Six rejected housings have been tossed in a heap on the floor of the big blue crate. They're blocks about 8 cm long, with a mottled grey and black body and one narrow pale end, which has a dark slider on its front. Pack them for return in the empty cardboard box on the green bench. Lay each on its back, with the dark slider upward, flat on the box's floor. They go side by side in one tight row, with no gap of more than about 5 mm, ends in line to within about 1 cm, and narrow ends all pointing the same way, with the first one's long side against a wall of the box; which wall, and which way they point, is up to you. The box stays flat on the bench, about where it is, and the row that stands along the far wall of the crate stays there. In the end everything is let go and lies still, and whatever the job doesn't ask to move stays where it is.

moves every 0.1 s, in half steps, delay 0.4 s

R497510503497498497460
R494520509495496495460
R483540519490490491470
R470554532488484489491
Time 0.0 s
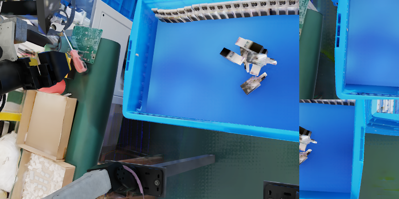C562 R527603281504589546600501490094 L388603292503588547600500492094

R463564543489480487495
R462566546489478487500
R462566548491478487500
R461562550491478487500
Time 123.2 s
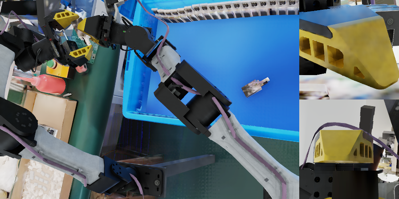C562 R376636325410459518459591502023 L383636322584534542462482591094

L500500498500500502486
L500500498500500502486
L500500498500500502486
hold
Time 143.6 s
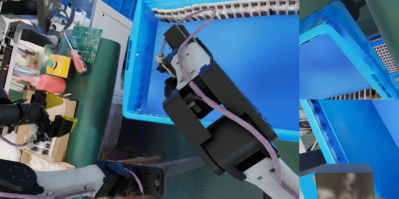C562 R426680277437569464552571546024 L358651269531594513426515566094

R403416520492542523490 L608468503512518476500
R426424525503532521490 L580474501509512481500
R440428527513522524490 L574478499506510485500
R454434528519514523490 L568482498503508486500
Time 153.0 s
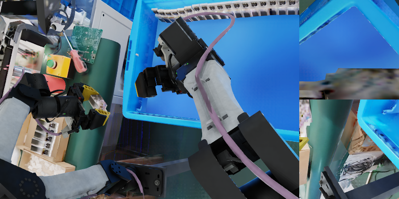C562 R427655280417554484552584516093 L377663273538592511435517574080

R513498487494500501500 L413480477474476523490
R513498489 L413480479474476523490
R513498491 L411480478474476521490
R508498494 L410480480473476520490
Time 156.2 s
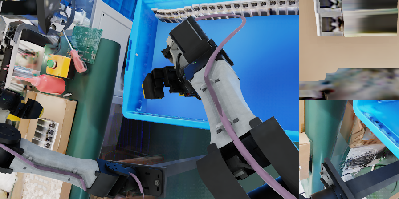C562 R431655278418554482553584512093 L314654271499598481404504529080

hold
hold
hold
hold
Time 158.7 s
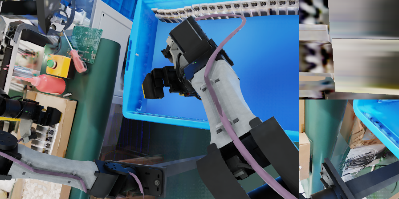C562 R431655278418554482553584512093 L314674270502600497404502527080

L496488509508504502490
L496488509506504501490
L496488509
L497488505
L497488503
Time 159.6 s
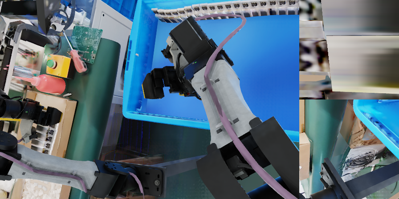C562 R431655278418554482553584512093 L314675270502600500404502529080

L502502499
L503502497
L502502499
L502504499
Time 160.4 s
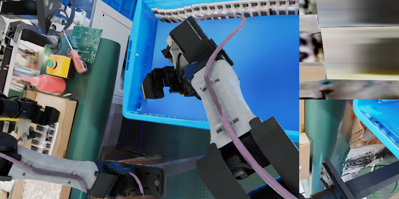C562 R431655278418554482553584512093 L313673271501600501404501529080

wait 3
L499504494
L498504489
L497506485
L496510481
L497510479
L498514483
L498514489
L499512494
L499510494
L499508494
L498506493
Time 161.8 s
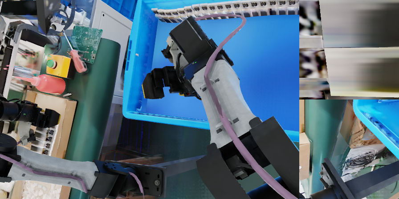C562 R431655278418554482553584512093 L313674269502600500404501528080

L499506496
L499506496
L499504496
L499502496
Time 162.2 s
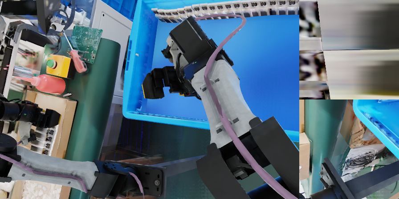C562 R431655278418554482553584512093 L313674269501600501404501529080

hold
hold
hold
hold
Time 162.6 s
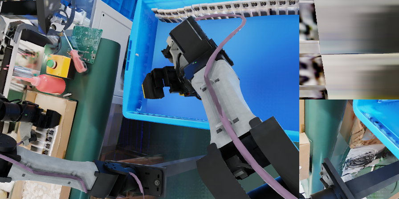C562 R431655278418554482553584512093 L313675268501600501404501529080

L499500498500498500515
L499500498500498500515
L500500498500498500512
L503498505
L504498509
L502498509
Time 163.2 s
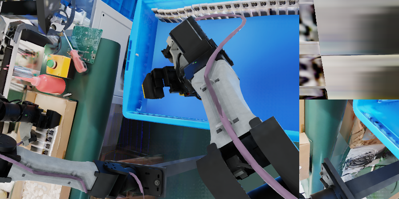C562 R431655278418554482553584512093 L313675268501600501404501529088

L502496509
L501496506
L501480506
L500464508
L500436508
L500414510
L503402505501502502500
L509404498500504500500
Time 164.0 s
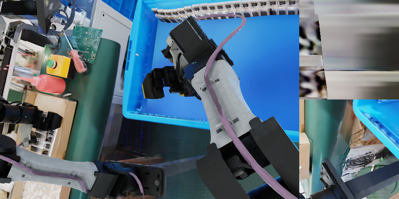C562 R431655278418554482553584512093 L313675267502600500404502528094

L513414479498506500500
L513424462498506500500
L512430443498506501500
L504430431501504506500
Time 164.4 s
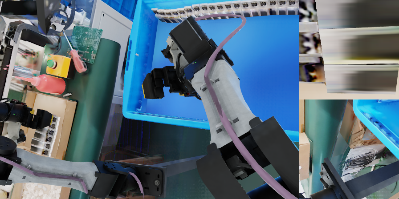C562 R431655278418554482553584512093 L311664268498600502404498529094

L499430428500504508500
L499434428502504511500
L503440429500506508500
L503442429500506508500
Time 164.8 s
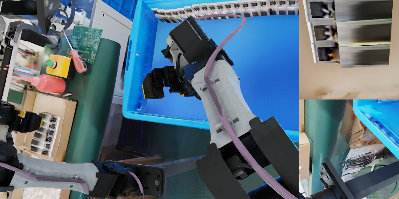C562 R431655278418554482553584512093 L312652264497600503405496530094

L505444429500506508500
L504442433500506508500
L500444438502502509500
L499446444502500509500
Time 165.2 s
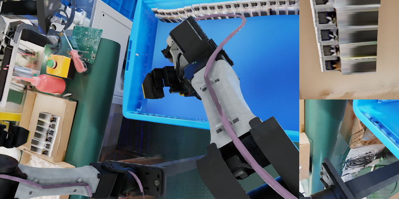C562 R431655278418554482553584512094 L311641254489599505405489529094

L497460462502500507500
L499472479
L499482494
L499488498
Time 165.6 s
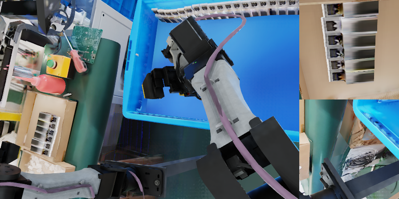C562 R431655278418554482553584512094 L311633243485599505405484528094

L496488499
L494490499
L494490499
L494490499
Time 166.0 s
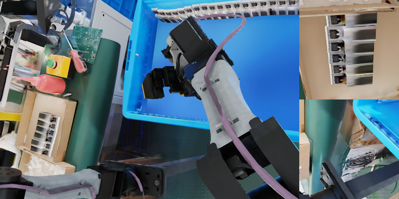C562 R431655278418554482553584512094 L312630239484599505405483528094

L494492499
L496496499
hold
hold
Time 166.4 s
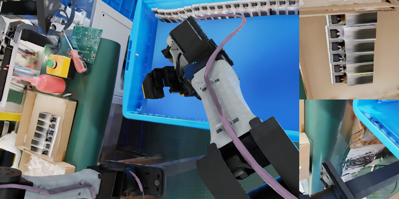C562 R431655278418554482553584512094 L312630239484599505406483528094

hold
hold
hold
hold
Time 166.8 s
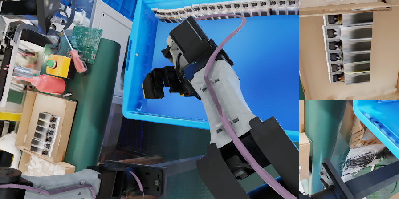C562 R431655278418554482553584512094 L311629239483598506406482529094

hold
hold
hold
hold
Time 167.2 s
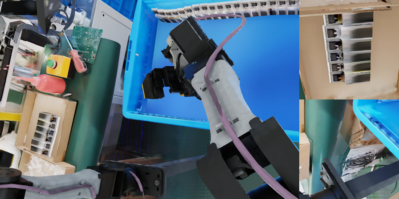C562 R431655278418554482553584512094 L311629239483598506406482529094

hold
hold
hold
hold
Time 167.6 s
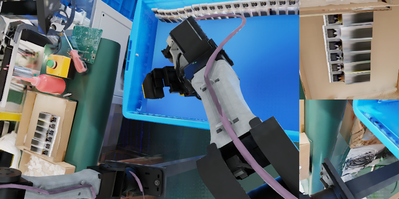C562 R431655278418554482553584512094 L311629239483598506406482529094

done
